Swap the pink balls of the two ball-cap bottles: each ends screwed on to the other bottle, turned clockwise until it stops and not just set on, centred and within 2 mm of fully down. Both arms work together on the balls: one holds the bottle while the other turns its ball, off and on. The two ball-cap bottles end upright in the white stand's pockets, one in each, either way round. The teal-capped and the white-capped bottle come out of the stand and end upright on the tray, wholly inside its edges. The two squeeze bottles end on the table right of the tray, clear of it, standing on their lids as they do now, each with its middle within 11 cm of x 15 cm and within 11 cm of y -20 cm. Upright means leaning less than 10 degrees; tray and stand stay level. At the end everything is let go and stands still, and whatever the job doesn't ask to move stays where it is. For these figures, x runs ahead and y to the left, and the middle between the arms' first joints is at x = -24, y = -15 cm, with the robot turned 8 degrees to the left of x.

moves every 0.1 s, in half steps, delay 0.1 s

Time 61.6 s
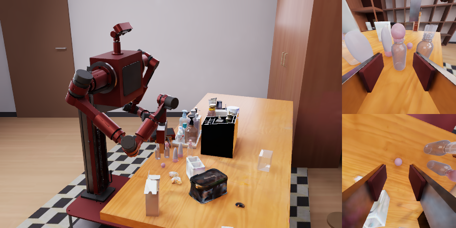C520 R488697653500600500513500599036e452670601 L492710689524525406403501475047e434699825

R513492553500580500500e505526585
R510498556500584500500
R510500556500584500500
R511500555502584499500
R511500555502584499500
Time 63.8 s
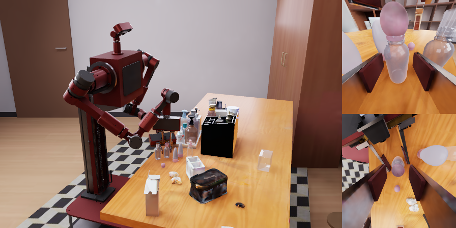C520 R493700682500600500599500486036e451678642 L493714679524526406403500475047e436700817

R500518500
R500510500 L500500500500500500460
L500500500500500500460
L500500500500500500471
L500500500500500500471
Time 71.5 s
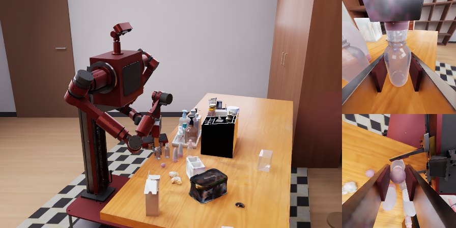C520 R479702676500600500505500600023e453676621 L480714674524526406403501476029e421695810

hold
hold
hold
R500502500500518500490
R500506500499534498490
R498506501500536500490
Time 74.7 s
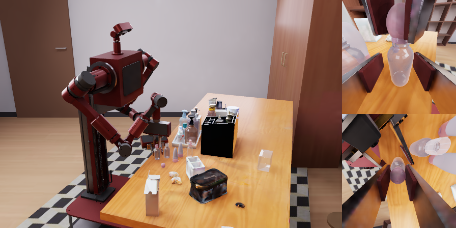C520 R479704676501600501594499465023e438686643 L480713674524526406403500476047e420695810

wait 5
R500466500 L497498510
R500430500 L493496517
R503402501 L490490538
R503388501 L486486556
R517408483 L506492551
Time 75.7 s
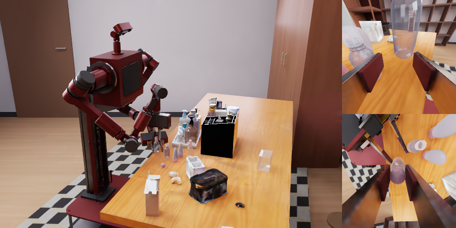C520 R479688676500600500593500464023e448680644 L480711680524525406403500475047e420696814

R532432465e566444459 L526496542
R554466438e552458422 L545498531
R572492417 L554502521
R576498411 L543500512
R576500409 L524502508
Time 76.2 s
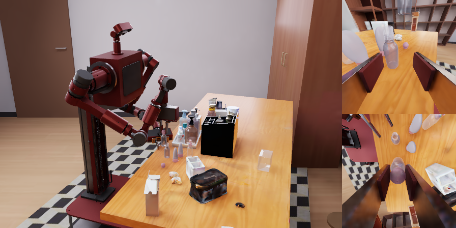C520 R492676662500600500594500465023e461667632 L489710689524526406403500476047e427698823

R574500410 L512500504
R574498412
R574498412e515460422 Le490498495
R574498410e512458428 Le490498495
R576498409
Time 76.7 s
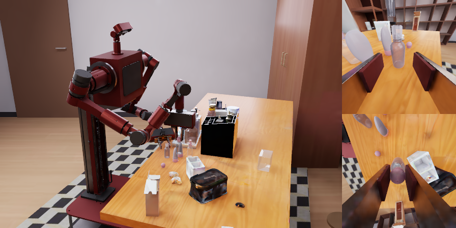C520 R512676638500600501594500465023e465659612 L491710689524526406403501476047e430698824

R574500412
R565498421
R556498431
R539498454
R522498473e508490510
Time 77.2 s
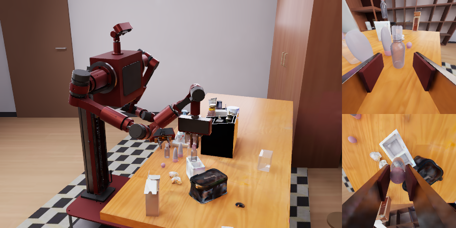C520 R530676617500600501594500465023e468648601 L491710689524526406403501476047e430698824

R510500488e505500515
hold
hold
hold
R501518502
R501536504
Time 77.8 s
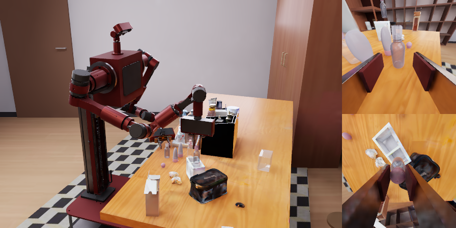C520 R532676614501600500593499464023e469648601 L491710690524526406403501476047e429698824

R499562503
R500582500
R498574501e480542520
R498558501e483534523
R499536503
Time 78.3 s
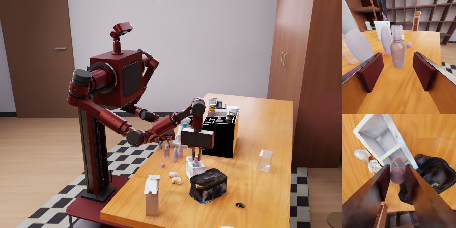C520 R532693614501600500593499464023e464657604 L491710690524526406403501476047e429698824

R500518500
R500508500
hold
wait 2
R500500500500500500514
R500500500500500500509
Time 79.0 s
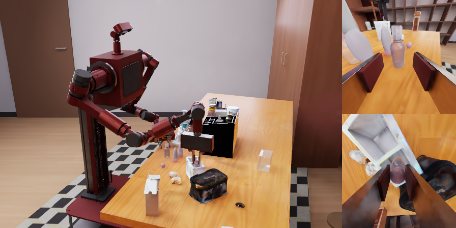C520 R532697614501600500593499464026e463659605 L491710690524526406403501476047e429698824

hold
hold
hold
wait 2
R495470504500494500505
R489442510500490500505
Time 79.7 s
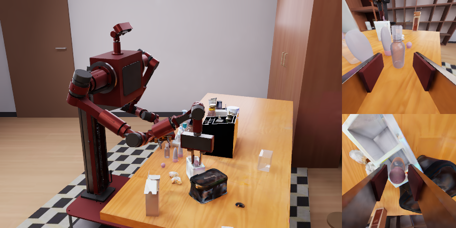C520 R532696615500600500594500465033e463660605 L491710690524526406403501476047e429698824

R457464539500458500500
R423494564500428500500
R411504572500422500500
R409506573500420500500
R409506573498420501500
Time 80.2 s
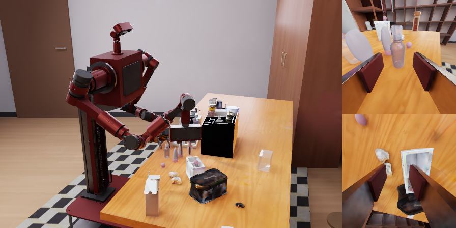C520 R516690629501600500598499519036e459664605 L491710690524526406403501476047e429698824

R412506574498420501500e476532517
R414506574501420502500e479528518
R451504541501458502500e491510499 Le499500503
R452506538500458500500
R444532546500430500500
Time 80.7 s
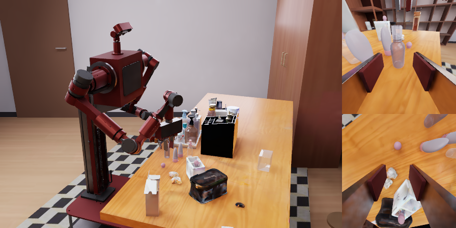C520 R495692645500600500567500574036e453671607 L491710690524526406403501476047e429698824

R451556541500426500500
R473576520500436500500
R491592505500442500500
R497570499500462500500
R497542499501478502500
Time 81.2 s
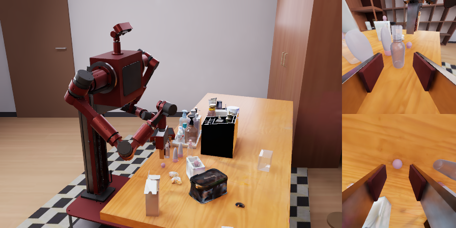C520 R487709652501600500512500599036e446676601 L491710690524526406403501476047e429698824

R499520498500488500500
R499504498
hold
hold
hold
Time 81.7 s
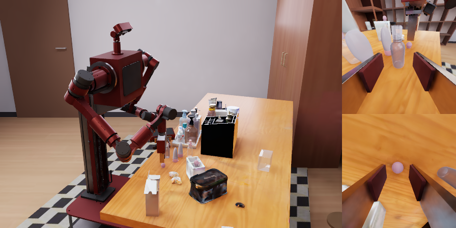C520 R487713652501600500505500600036e443677599 L491710690524526406403501476047e429698824

R502512499
R506524498
R504532499
R499536498
R499528498
R500518500
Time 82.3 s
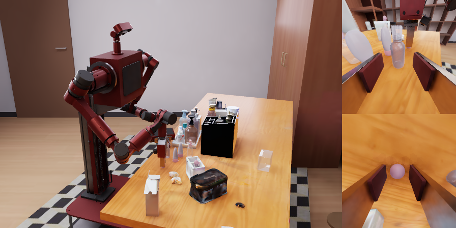C520 R488720652501600500505500600036e441678599 L491710690524526406403501476047e429698824

R500508500
hold
R500500500500500500463
R500500500500500500463
R500500500500500500477
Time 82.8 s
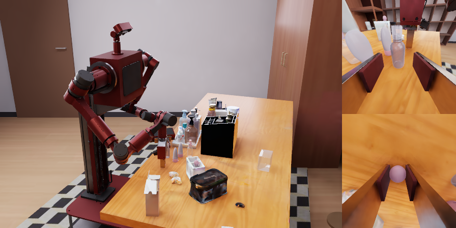C520 R488722652501600500505500600023e440679599 L491710690524526406403501476047e430698823

R500500500500500500477
R500500500500500500477
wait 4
R500482500 L503502490
R500464500 L506504481
R501426502 L509506471
R501396502 L510508462
R506400517 L512508462
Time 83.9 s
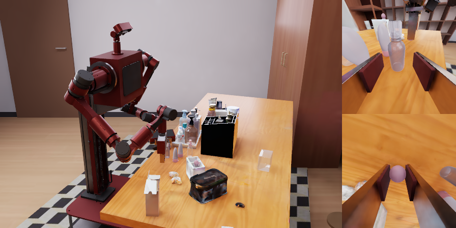C520 R487711651500600499505501600023e445676600 L492712685523527406403500476047e431699820

R509410531 L511506464
R512448570 L506504476
R518482604 L503504486
R519496606 L502502493
R518500596
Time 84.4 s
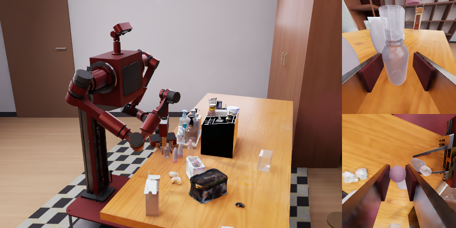C520 R491695668500600500505500600023e458669615 L493714678523526406403500476047e433699813

R512500568 L502500499500500500460
R506498540e501504549 L503500501500500500460
R502500518e496508531 L500500500500500500471
R498500507 L500500500500500500471
L500500500500500500471
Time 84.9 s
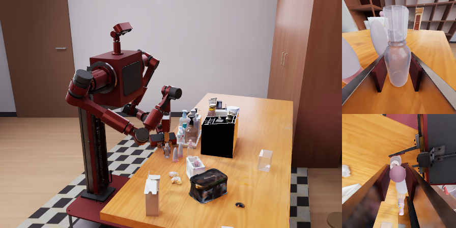C520 R493695682501600500504500600023e461668628 L494714678523526406403500476029e433699813

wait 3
R501506496
R500514494
R499520492
R499526492
R498526494e481520505
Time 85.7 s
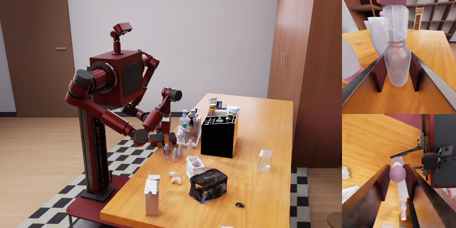C520 R493698680500600500505500600023e460670627 L494714678523526406403500476029e433699813

R499522498e481520511
R500516500
R500510500
R500504500
hold
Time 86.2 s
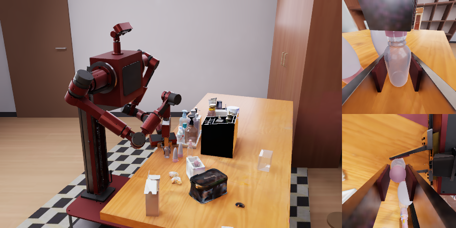C520 R493702680501600500505500600023e456673627 L494714678523526406403500476029e433699813

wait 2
R500502500500518500490
R500502500500534500490
R500502500500536500490
R500504500500538500490
R500504500500538500490
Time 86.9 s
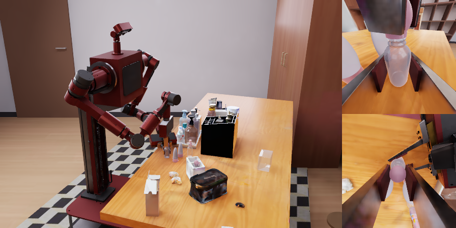C520 R493703680501600500528499596023e454675630 L494714678523526406403500476029e433699813

R498502501500538500490
R498502501500540500490
R500502500500542500490
R500500500500554500490
R500500500500564500490
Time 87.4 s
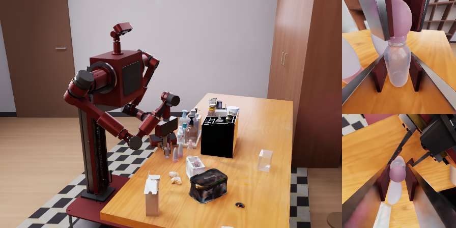C520 R493703680501600500565499576023e451678635 L494714678523526406403500476029e433699813

R500500500500566500490
R499500503500566500490
R499502503500566500490e488506521
R498502501500566500490e490504519
R500500500500566500490
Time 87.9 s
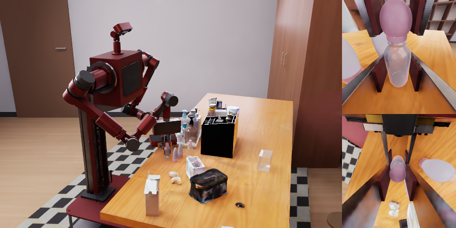C520 R493703680501600500598499521023e447681643 L494714678523526406403501476029e433699813

R500500500500566500490
R498500501500566500490
R498500501500566500490
R500500500500500500490
R500500500500500500490
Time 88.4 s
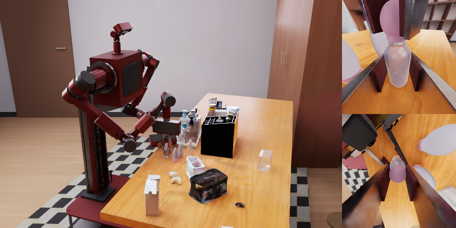C520 R493704680501600500595499469023e443682651 L494714678523526406403501476029e433699813

R501498497500522500490
R500498500500506500490
hold
hold
L500500500500500500517
L500500500500500500517
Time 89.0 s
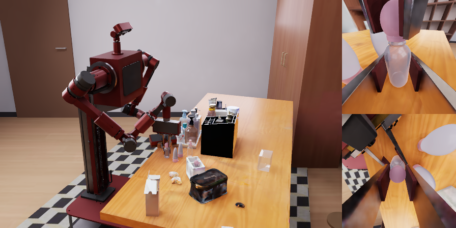C520 R493703680501600500594499465023e443682651 L494714678523526406403501476033e433699813

L500500500499500498509
hold
hold
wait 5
R500468500 L498498511
R500436500 L497494520
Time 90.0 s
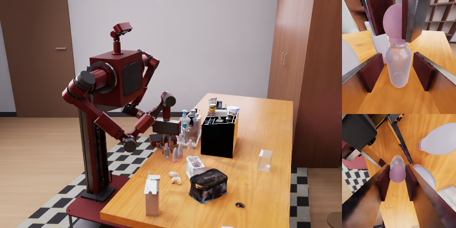C520 R493702679500600499593500464023e444681651 L494713678524525406403501476047e433699814

R501410502 L489490540
R501394502 L484484557
R511406490 L485470552
R521422475 L488454543
R542458445e547462447 L492446531
